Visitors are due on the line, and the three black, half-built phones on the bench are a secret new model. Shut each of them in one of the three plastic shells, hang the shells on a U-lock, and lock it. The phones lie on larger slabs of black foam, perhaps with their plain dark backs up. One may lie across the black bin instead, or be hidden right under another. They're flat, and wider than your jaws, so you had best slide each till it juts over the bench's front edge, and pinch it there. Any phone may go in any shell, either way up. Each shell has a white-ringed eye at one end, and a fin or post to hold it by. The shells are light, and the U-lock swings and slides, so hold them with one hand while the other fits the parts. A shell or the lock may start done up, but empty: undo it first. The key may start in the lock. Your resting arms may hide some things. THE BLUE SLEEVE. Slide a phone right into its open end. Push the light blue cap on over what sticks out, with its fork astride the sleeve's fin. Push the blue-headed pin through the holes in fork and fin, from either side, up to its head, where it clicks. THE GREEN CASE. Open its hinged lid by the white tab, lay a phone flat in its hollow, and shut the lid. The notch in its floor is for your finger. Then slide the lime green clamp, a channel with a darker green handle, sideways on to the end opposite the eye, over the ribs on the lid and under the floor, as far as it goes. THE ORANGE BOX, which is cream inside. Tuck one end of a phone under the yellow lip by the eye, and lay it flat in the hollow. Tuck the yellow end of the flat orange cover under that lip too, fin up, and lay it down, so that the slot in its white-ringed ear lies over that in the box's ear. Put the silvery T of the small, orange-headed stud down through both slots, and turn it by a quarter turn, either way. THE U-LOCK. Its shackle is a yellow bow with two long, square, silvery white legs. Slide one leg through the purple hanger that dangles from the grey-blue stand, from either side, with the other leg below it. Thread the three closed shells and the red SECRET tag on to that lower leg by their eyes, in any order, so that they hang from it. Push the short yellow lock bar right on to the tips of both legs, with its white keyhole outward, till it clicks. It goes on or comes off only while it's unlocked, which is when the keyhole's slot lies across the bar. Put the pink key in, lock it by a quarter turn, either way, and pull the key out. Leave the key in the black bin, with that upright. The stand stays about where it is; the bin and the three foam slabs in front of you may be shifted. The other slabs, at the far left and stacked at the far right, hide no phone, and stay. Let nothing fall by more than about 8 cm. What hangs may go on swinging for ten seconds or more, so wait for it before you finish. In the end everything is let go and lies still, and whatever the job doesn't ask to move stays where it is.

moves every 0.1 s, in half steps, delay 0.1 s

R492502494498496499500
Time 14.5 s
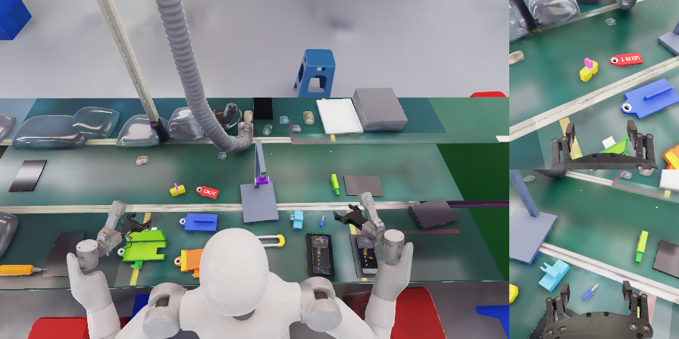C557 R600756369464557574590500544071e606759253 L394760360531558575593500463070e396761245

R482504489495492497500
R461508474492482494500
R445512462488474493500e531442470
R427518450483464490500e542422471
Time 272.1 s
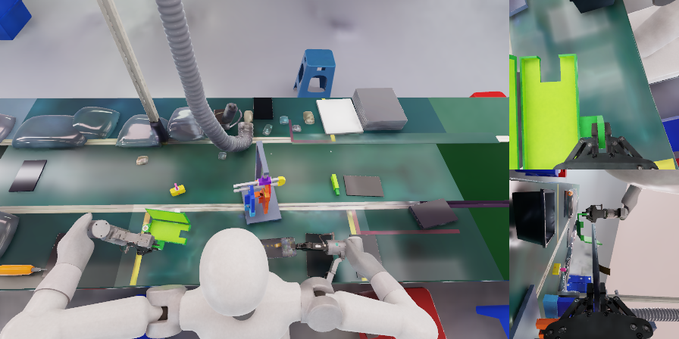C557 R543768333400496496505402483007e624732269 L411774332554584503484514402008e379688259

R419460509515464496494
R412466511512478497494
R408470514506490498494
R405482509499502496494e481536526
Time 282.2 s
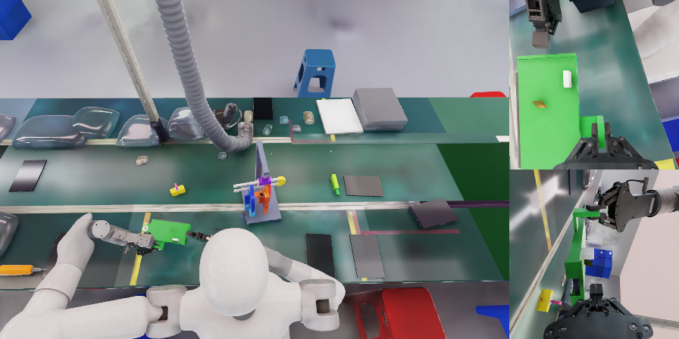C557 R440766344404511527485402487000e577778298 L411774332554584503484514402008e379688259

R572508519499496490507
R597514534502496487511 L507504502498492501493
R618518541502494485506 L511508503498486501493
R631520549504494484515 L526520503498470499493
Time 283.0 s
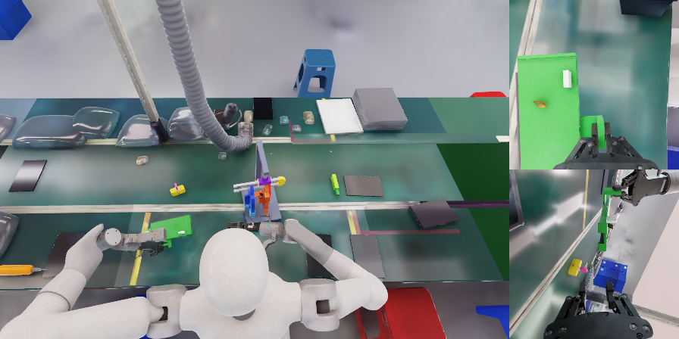C557 R484772356405528516469406484029e608757295 L419780336551583522525510404008e381684256

R635522550501494483506e537450485 L552538537491450498493
R633522551502496485500 L547538555492458500493
R635524550501494483500 L542538565490464501493
R635520550503494480500 L541536569492468500493
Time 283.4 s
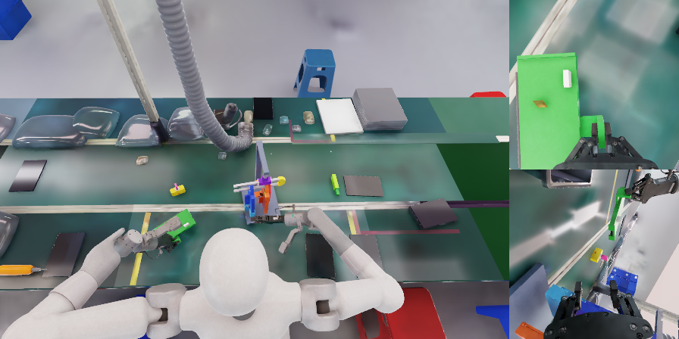C557 R511777365409539511459411481037e616746293 L426789346539586533560504420008e377695258

R635518555503496480500 L537534570492470502493
R631518556506502477500 L534528561492476500493
R628518561511510472500e518456503 L532520553496480499493
R627520559517514466500e524442495 L520510540498486501493
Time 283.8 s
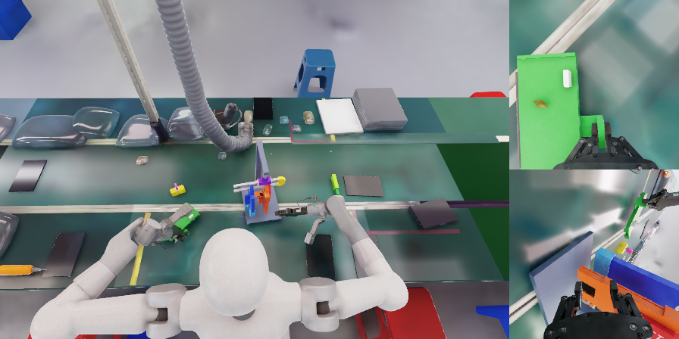C557 R539783375416554511445419478037e619741294 L432797358529589534576500434008e373719269

R630522560520518461500 L516506527500492500493
R626522559519520459500 L506500515
R627524559519520459500 L504498505
R627522559521520458500 L501496504
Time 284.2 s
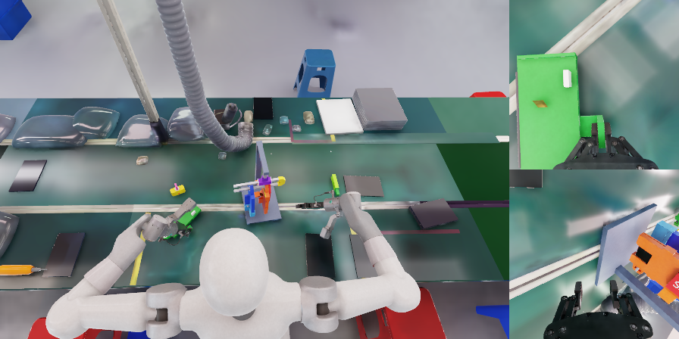C557 R565789388437572529422442477037e622732292 L434799362527590535579500439008e374729274

R628524561521520458500 L501496502
R625524557519520459500 L501496502
R624524556518520461500e502490501 L501498502
R612522549517518466500e499496504
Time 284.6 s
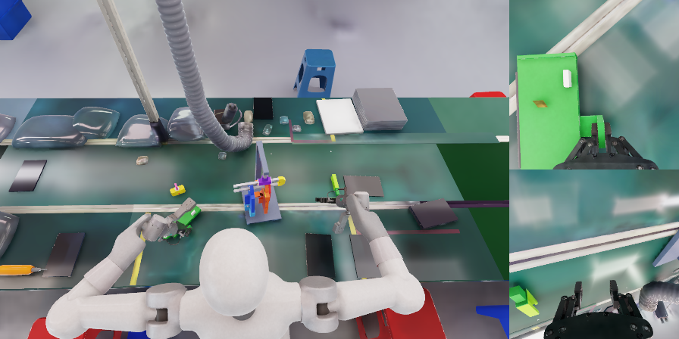C557 R592794400467581548406472483037e623729291 L434798362527590535579500439008e374728274

R603518545515516466500 Le497488505
R577516536511512474500 Le497486505
R556514529510510483500
R539508520507508488500
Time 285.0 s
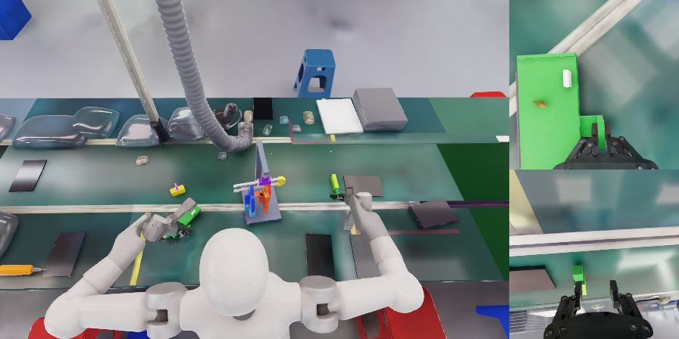C557 R612798409490580559401495491037e623730292 L434798363527590535579500439008e374727274

R524506512504504493500
R509502508
hold
R496498501
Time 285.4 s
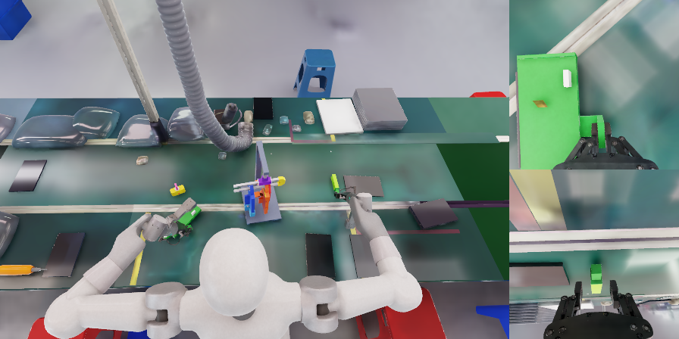C557 R617799411496579561400500494037e623731292 L434798362527590535579500439008e374727274

hold
hold
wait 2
R500508508
R500516515
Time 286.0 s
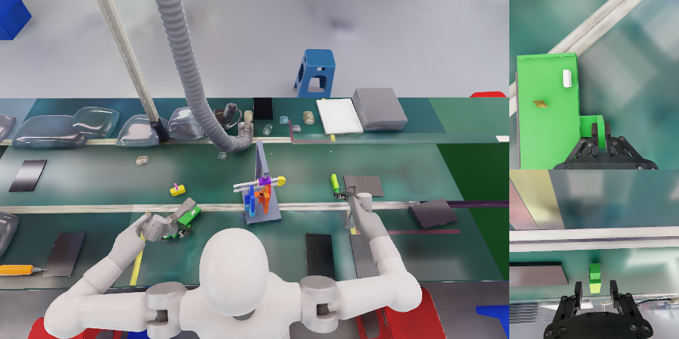C557 R617799411496579561400500494037e622731293 L434798363527590535579500439008e374727274

R495524520500498500500
R495528524
R497526524
R496524522
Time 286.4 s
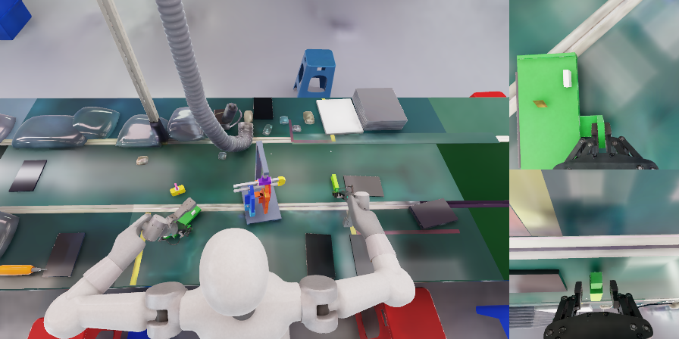C557 R616804415496579561400500493037e620735297 L434798363527590535579500439008e374727274

R499518517
R498514513
R500506506500500500463
R499502502500498500463
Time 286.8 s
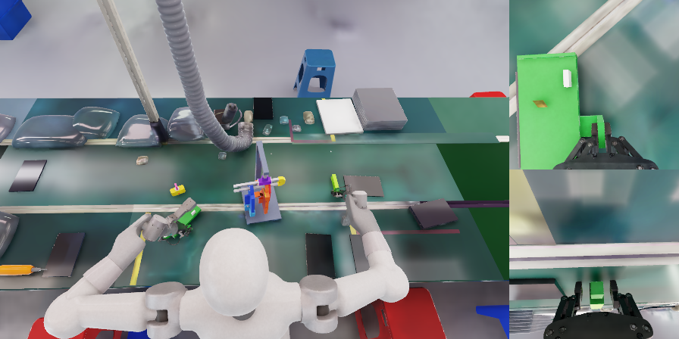C557 R616808418496579561400500493031e618738300 L434798363527590535579500439008e374727274

R501500502500498500476
R501500502500500500486
R500500500500500500486
R500500500500500500486
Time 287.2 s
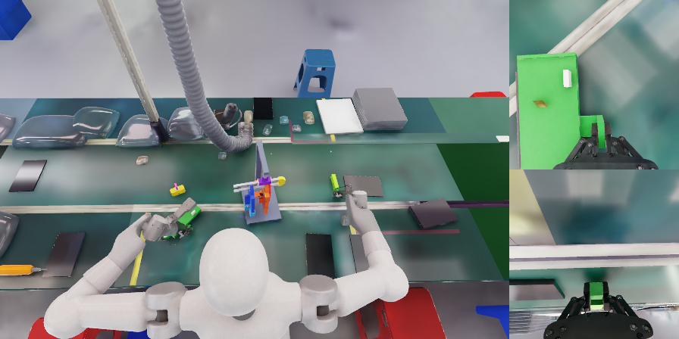C557 R616808418495579561400500492015e618738300 L434798363527590535579500439008e374727274

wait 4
R500486500
R500474500
R499454498
R499444496
R487454485497498503490
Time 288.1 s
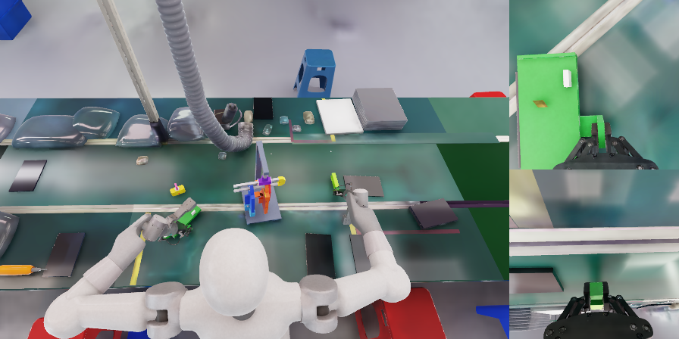C557 R615802418495580560400500492015e619736299 L434798363527590535579500439008e374727274

R475468472493496504490
R454476449487494506490
R440482428482490509490
R426482411478488511490
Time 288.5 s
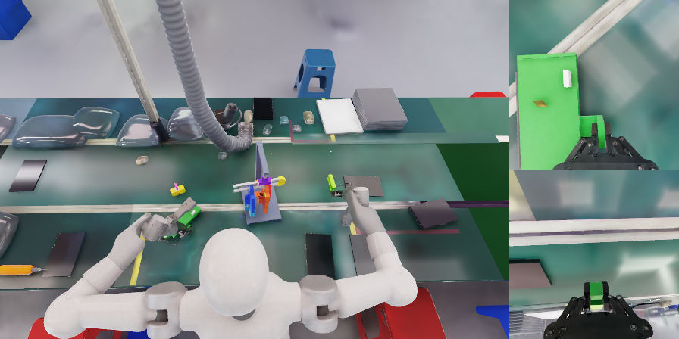C557 R607796409488584554401494489015e621732295 L434798363527590535579500439008e374727274

R420478403474488512490
R412478398474486512490
R415478400476486511490
R416480397474486512490
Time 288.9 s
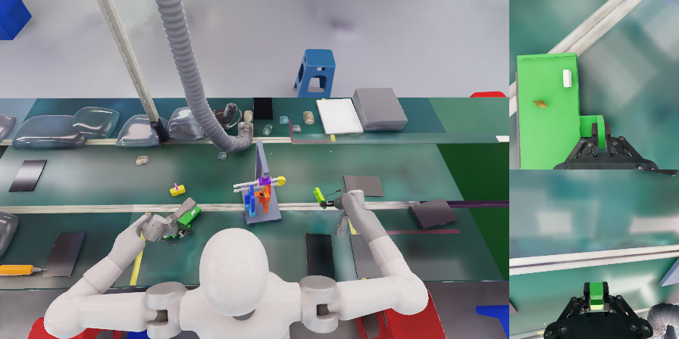C557 R588792389475590536404481482015e624726290 L434798363527590535579500439008e374727274

R417478399474486512490
R419482409480486510490
R422484418484486509490
R420492432493482506490
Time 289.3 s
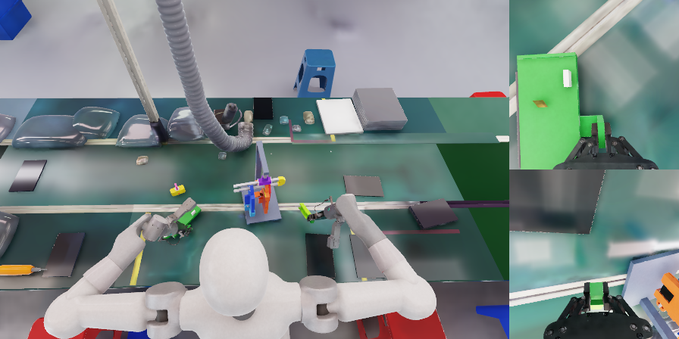C557 R570788369464592517408468477015e626721286 L434798363527590535579500439008e374727274

R414498442503480503490
R398506442513476502490
R386512446521470500490
R378514444523468502490
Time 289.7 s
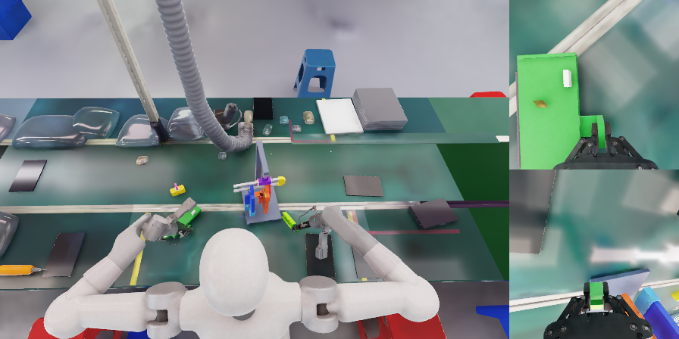C557 R554788359460590516412468465015e626719285 L434798363527590535579500439008e374727274

R374514447524468503490e490540524
R382512459519472501490
R389508478518476499490
R387508504514480498490
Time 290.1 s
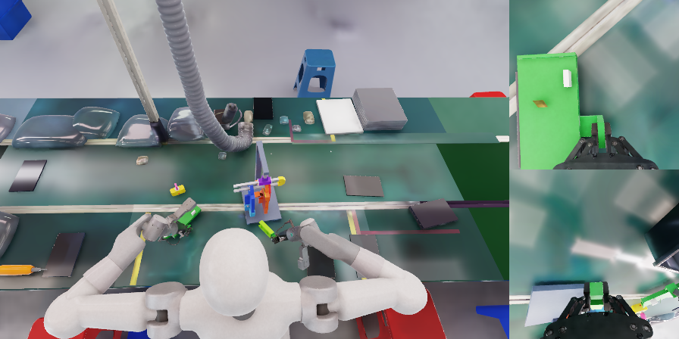C557 R527791349457587523423477440015e622731293 L434798363527590535579500439008e374727274

R387510518509482495490
R376508540510484493490
R371508550510484491490
R366508554510484491490e377516621
